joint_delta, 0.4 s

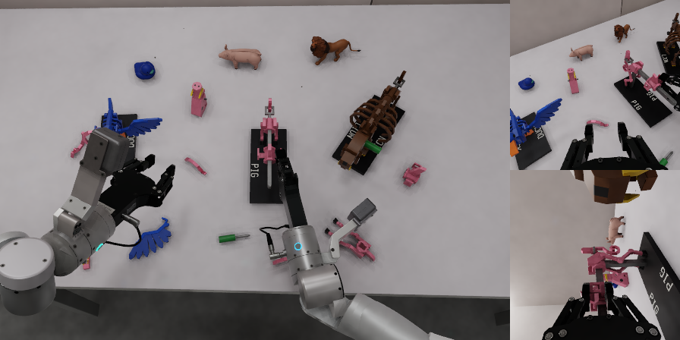R joints 20 25 -61 -94 127 -41 12, 516 -55 93, 98 18 1, 1 0 -100, 18. L joints -14 76 31 -127 -80 23 20, 463 145 185, 75 -44 -49, -50 -87 1, 32. Camera 156 -5 848, 41 0 -91, -3 -100 -1

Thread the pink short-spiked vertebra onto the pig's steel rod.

R523484509537510520497482 L500500500500500500500501
